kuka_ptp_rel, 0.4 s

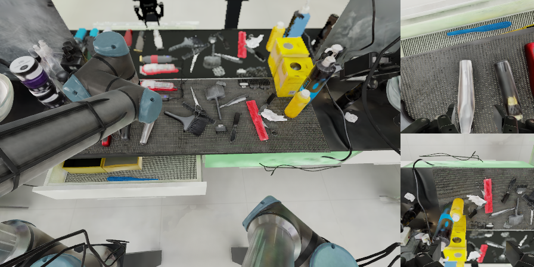R joints 44 -126 110 -96 -70 -42, 378 -375 421, 50 -1 -87, 1 100 -1, 88. L joints 63 -81 113 -123 -90 -13, 504 197 105, 0 0 -100, 24 97 0, 57. Camera 62 -6 747, 48 -3 -87, -4 -100 1

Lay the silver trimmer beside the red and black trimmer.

L: PTP_REL {A1 0.10, A2 0.01, A3 0.04, A4 -0.04, A5 0.00, A6 -0.02}
L: GRIP(57.6)
